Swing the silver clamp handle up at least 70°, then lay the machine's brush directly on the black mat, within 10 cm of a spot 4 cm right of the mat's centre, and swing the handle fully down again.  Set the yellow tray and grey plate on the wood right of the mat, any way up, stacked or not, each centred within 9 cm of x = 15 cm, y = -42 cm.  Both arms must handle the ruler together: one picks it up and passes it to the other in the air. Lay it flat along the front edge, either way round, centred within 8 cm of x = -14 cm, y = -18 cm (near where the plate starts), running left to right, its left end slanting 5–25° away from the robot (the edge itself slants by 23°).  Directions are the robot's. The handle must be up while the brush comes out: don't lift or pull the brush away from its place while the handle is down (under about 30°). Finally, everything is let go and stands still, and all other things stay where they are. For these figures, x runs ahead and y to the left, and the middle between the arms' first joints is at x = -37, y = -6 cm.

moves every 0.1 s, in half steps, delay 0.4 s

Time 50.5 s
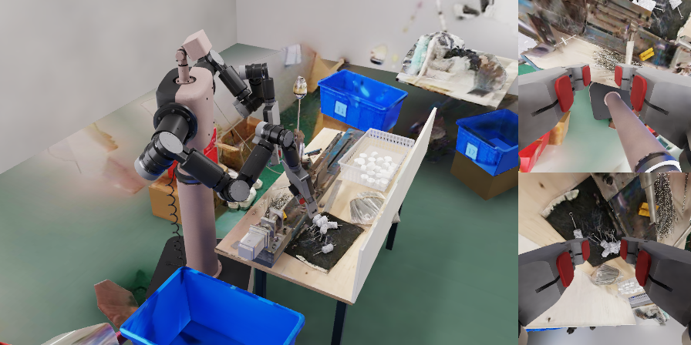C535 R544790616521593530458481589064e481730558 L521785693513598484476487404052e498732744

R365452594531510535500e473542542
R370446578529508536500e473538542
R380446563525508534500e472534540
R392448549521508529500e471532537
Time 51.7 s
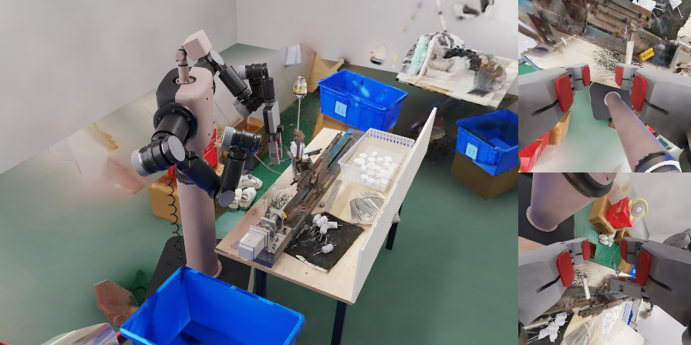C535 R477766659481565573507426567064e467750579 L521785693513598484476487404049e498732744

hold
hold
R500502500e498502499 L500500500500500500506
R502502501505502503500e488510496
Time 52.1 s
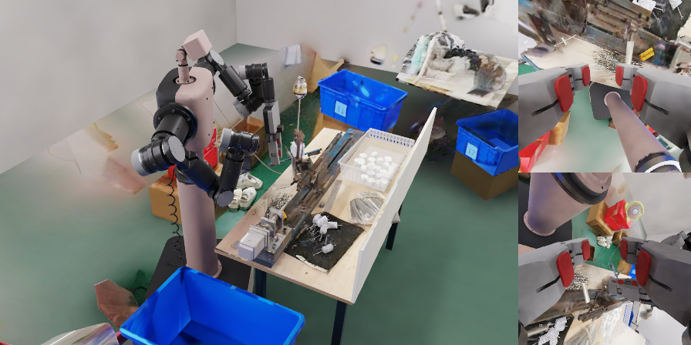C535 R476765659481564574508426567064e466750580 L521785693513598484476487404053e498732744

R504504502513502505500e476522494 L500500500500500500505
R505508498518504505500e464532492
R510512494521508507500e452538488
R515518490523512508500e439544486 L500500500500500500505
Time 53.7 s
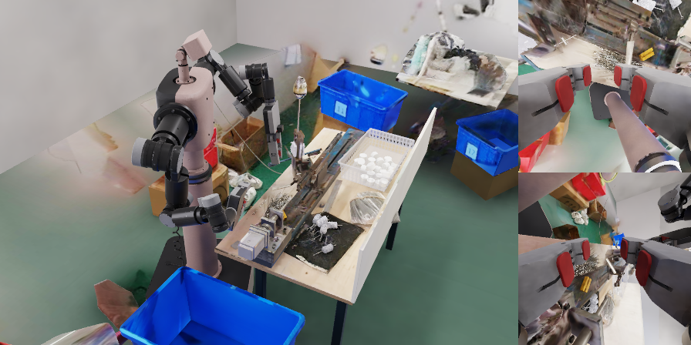C535 R484798630522538590527409532064e414769573 L521785693513598484476487404055e498732744

R442564404473512499500e437476499
R447548420477508501500e451478499
R458534442484506501500e466484500
R473520465491502500500e479490500
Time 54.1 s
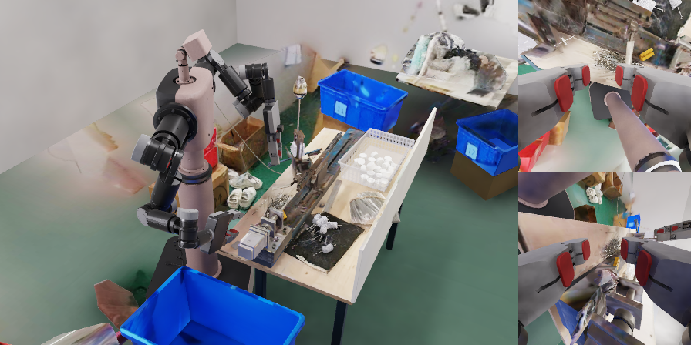C535 R474816607537552577530415543064e397766572 L521785693513598484476487404049e498732744

R490508485e492496498
hold
L500500500500500500506
hold
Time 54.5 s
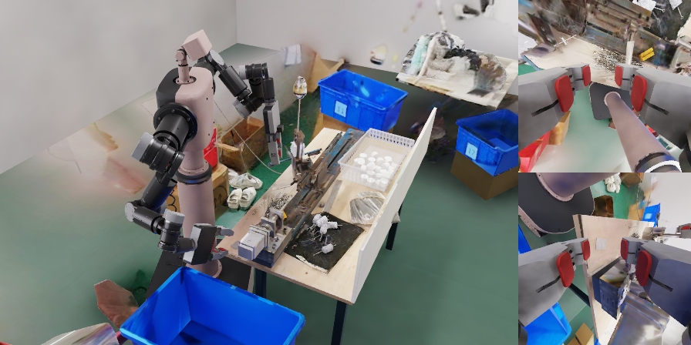C535 R465824594540561568532421552064e389762572 L521785693513598484476487404055e498732744

hold
hold
hold
L500500500500500500507
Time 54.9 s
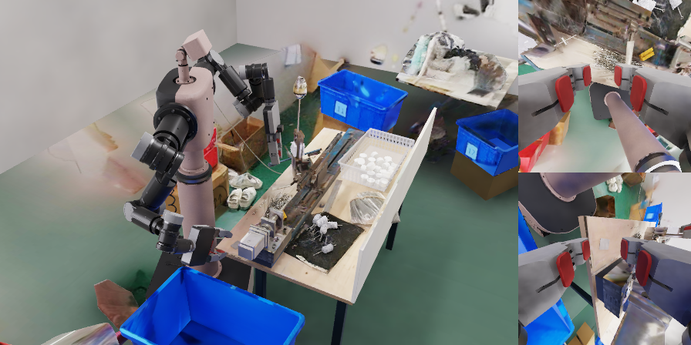C535 R465824594540561568532421552064e388762571 L521785693513598484476487404054e498732744

hold
hold
hold
hold
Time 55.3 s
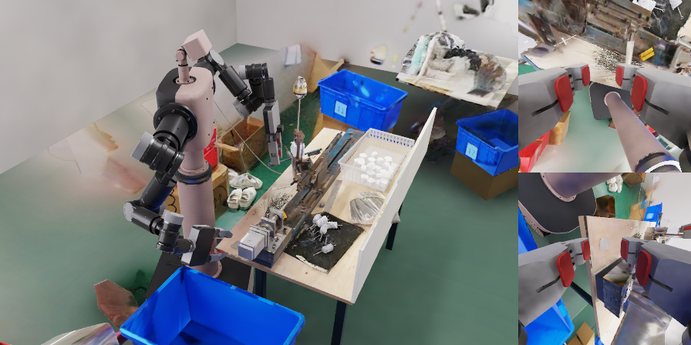C535 R465824594540561568532421552064e388762571 L521785693513598484476487404050e498732744

L500500500500500500505
hold
hold
hold
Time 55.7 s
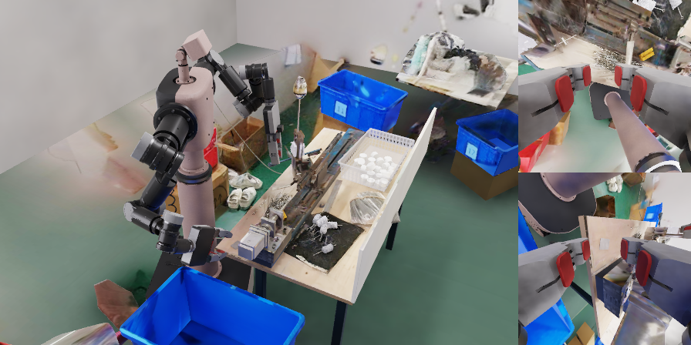C535 R465824594540561568532421552064e388762571 L521785693513598484476487404056e498732744

hold
hold
hold
L500500500500500500507
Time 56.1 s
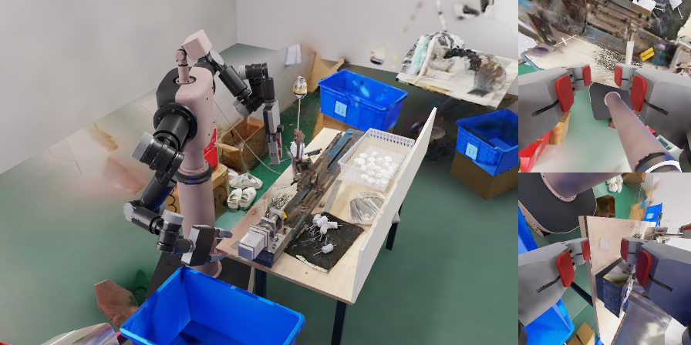C535 R465824594540561568532421552064e388762571 L521785693513598484476487404054e498732744

hold
hold
hold
hold
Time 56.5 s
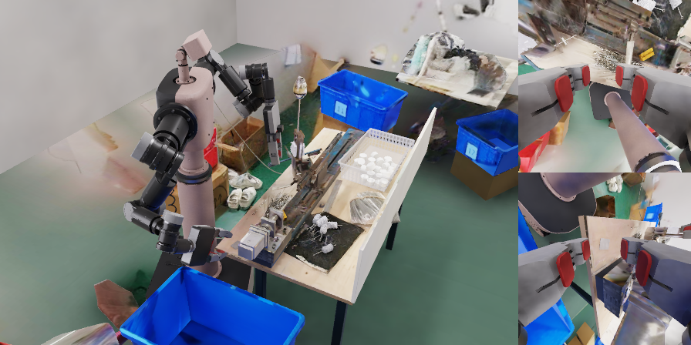C535 R465824594540561568532421552064e388762571 L521785693513598484476487404050e498732744

L500500500500500500505
hold
L500500500500500500506
hold
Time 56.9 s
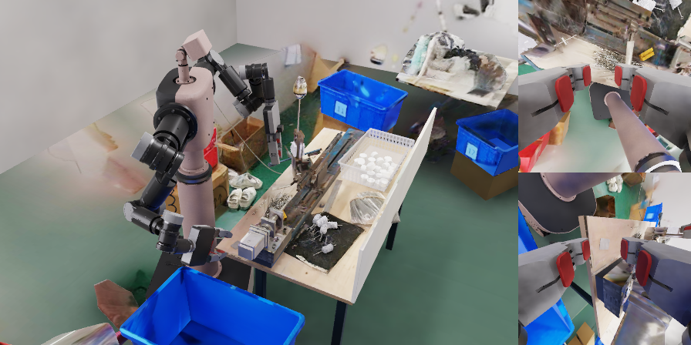C535 R465824594540561568532421552064e388762571 L521785693513598484476487404055e498732744

hold
hold
hold
L502500501500500500506
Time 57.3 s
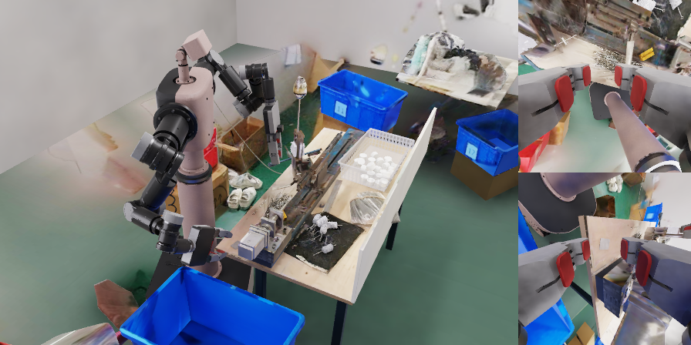C535 R465824594540561568532421552064e388762571 L521785693513598484476487404054e498732744

hold
hold
hold
hold
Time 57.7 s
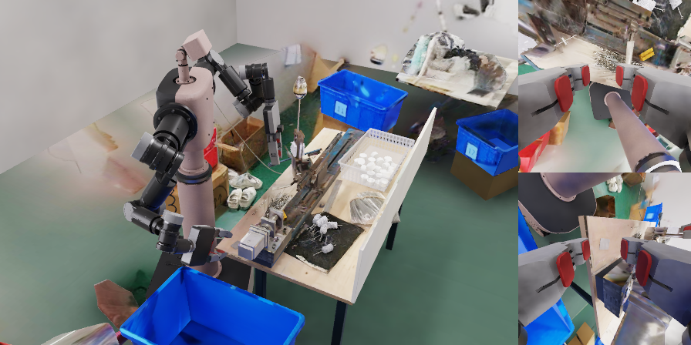C535 R465824594540561568532421552064e388762571 L521785693513598484476487404050e498732744

L500500500500500500506
hold
hold
hold
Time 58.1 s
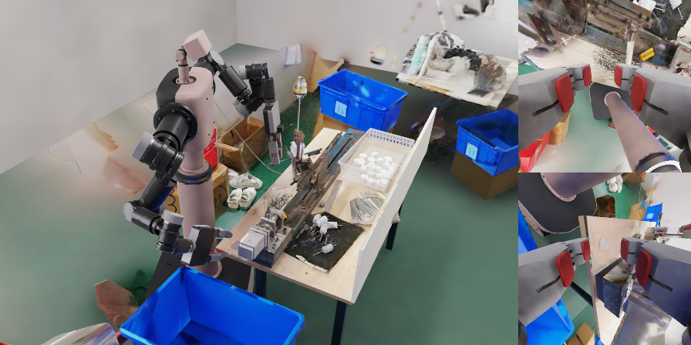C535 R465824594540561568532421552064e388762571 L521785693513598484476487404055e498732744

hold
R508498511503500499500 L500500500500500500505
R514496521504498497500
R517496523506498497500 L500500500500500500505
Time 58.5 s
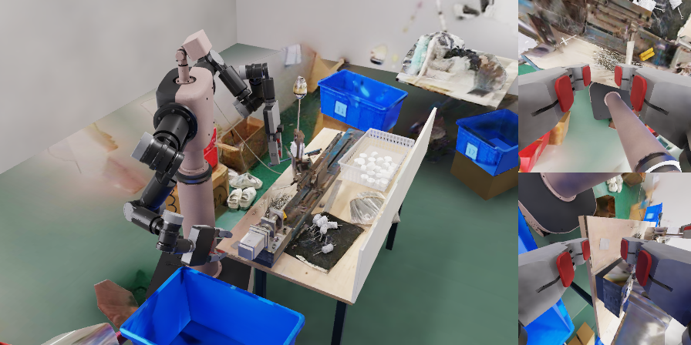C535 R465824594540561568532421552064e388762571 L521785693513598484476487404052e498732744

R517496523506498497500
R517496523506498497500e524510515
R512496515e524508515
R514496516504500497500
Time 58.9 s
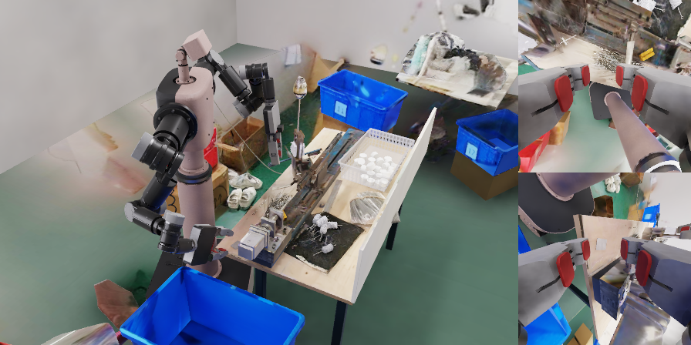C535 R467824596540559570530419551064e390763572 L521785693513598484476487404052e498732744

R517496520506498497500 L500500500500500500505
R517496523506498497500
R517496523506498497500
R517496523506498497500e526508511
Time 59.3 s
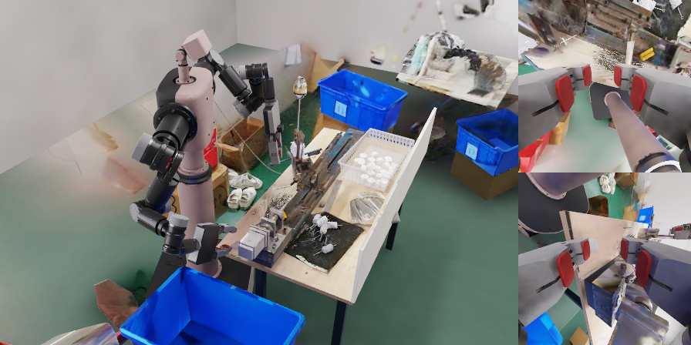C535 R470823600541555573528417548064e393764574 L521785693513598484476487404056e498732744

R512496515e524506510
R514494516505498496500 L500500500500500500507
R515496519506496497500
R517496523506498497500
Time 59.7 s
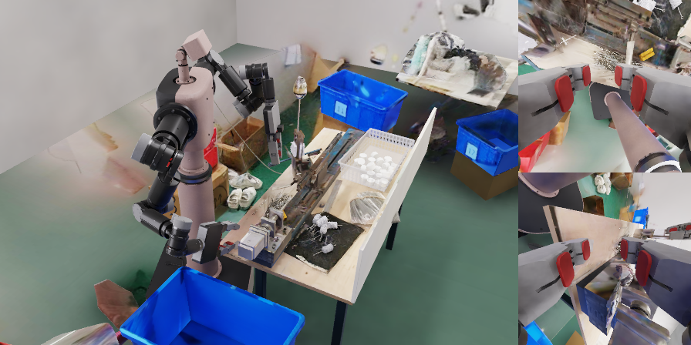C535 R474822605541551576524414544064e396765575 L521785693513598484476487404049e498732744

R517496523506498497500
R515496524506498497500
R512498515e519504510
R507506508e518502509
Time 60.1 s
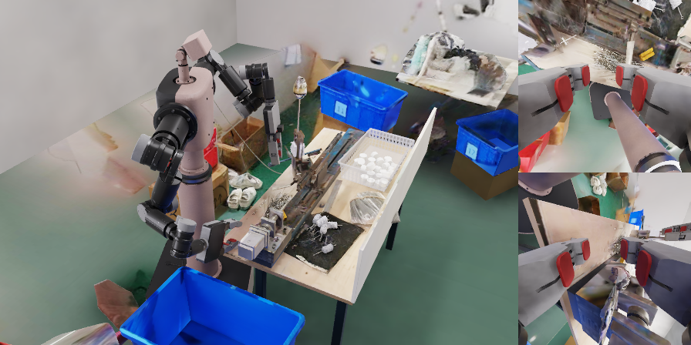C535 R477821609541547578522412542064e400766576 L521785693513598484476487404052e498732744

R506512506 L500500500500500500505
R503514506
R503514506
R501514503
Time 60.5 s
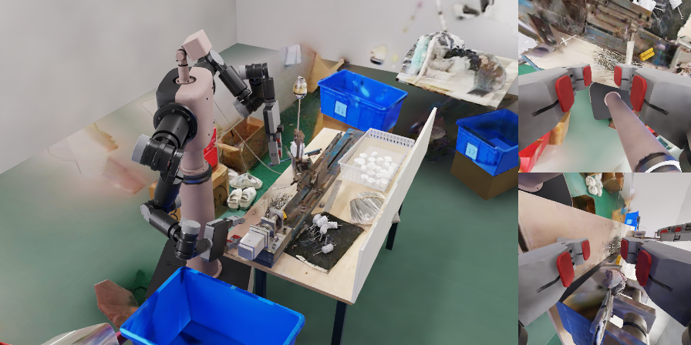C535 R479821613541544580520410539064e402767577 L521785693513598484476487404056e498732744

R497514496
R497514494 L500500500500500500507
R497514494
R491508491
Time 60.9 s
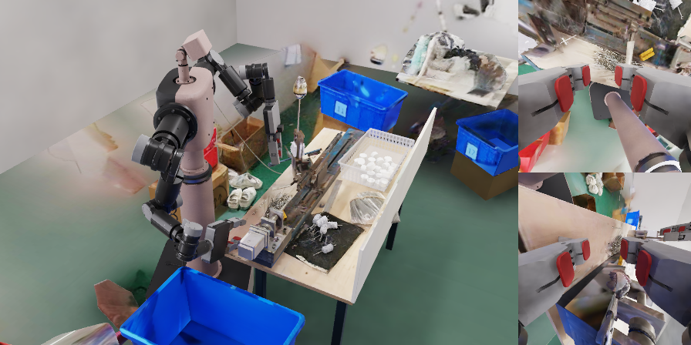C535 R480824613541544580520410539064e403767578 L521785693513598484476487404050e498732744

R489502487
R489500487
R489502487
R490502488
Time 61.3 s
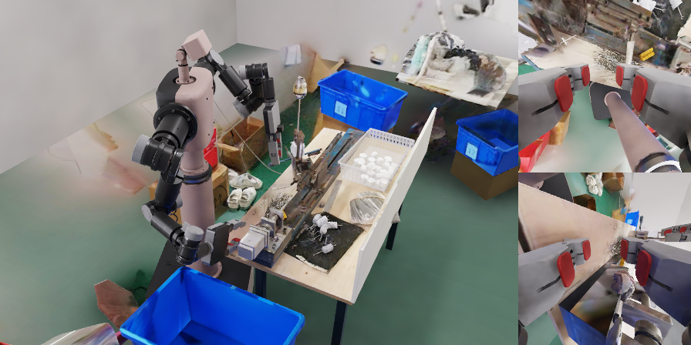C535 R480826613541543580519410539063e402767577 L521785693513598484476487404053e498732744

R491500491 L500500500500500500506
R492500494
R493502492
R493502492
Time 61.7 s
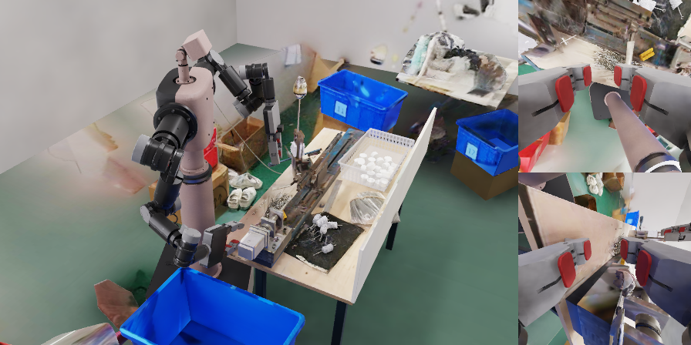C535 R478826610541543580519410539063e401767575 L521785693513598484476487404056e498732744

R493500492
R494500494 L500500500500500500506
R496500495
R496500495 L500500500500500500505
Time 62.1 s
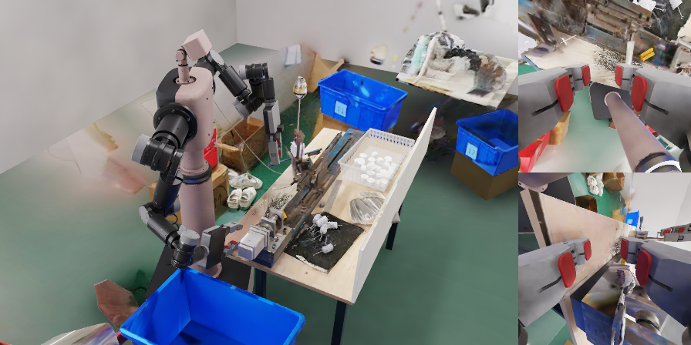C535 R476826608541543580519410539063e401767574 L521785693513598484476487404050e498732744

R496502495
R496502495
R496500495
R496500495
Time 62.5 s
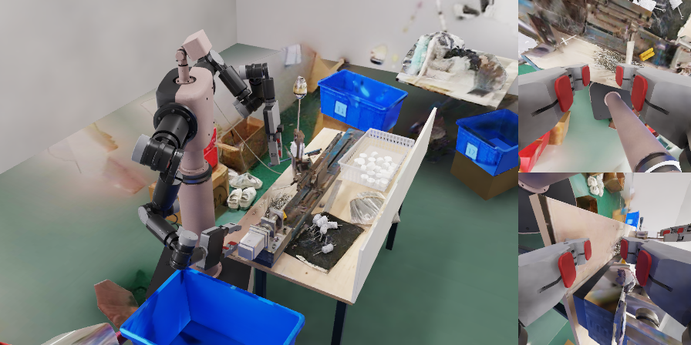C535 R475826607541543580519410539063e400767573 L521785693513598484476487404051e498732744

R496500495 L500500500500500500507
R495500497
R496500498
R497500496
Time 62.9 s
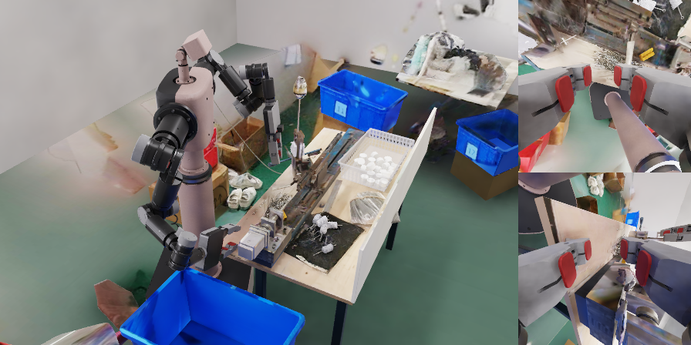C535 R474826606541543580519410539063e400766572 L521785693513598484476487404055e498732744

R496500495
R496502495 L500500500500500500506
R497502496
hold
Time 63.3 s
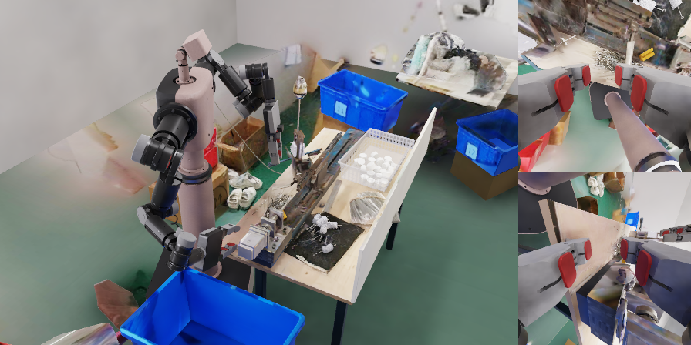C535 R474826606541543580519410539063e399766572 L521785693513598484476487404051e498732744

hold
hold
hold
hold
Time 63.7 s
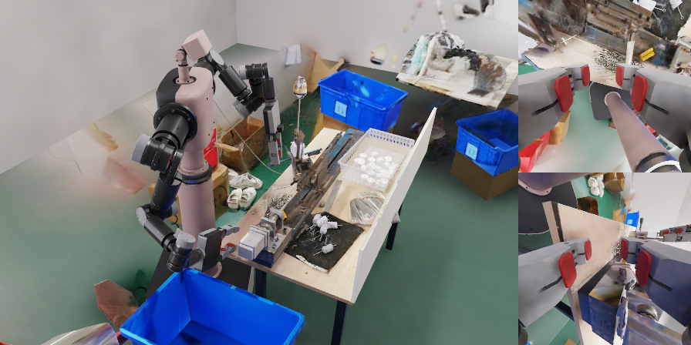C535 R473826605541543580519410539063e399766571 L521785693513598484476487404052e498732744

L500500500500500500505
hold
hold
hold
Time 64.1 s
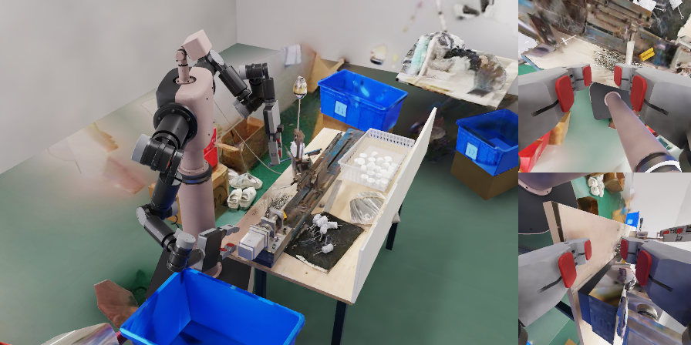C535 R473826605541543580519410539063e399766571 L521785693513598484476487404056e498732744

hold
L500500500500500500507
hold
hold
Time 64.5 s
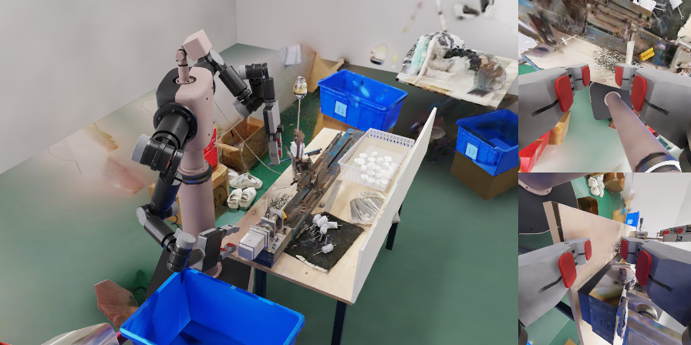C535 R473826605541543580519410539063e399766571 L521785693513598484476487404049e498732744

hold
hold
L500500500500500500506
hold
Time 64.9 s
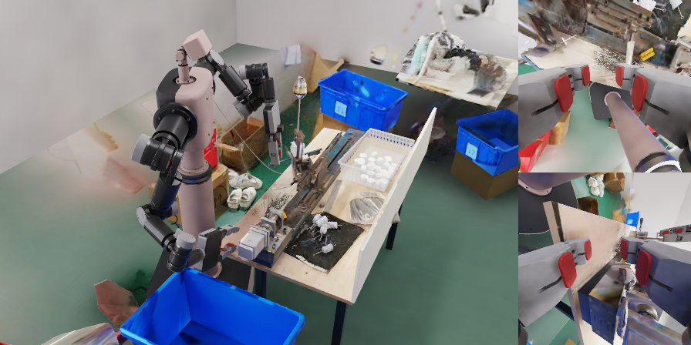C535 R473826605541543580519410539063e399766571 L521785693513598484476487404054e498732744

hold
hold
hold
hold
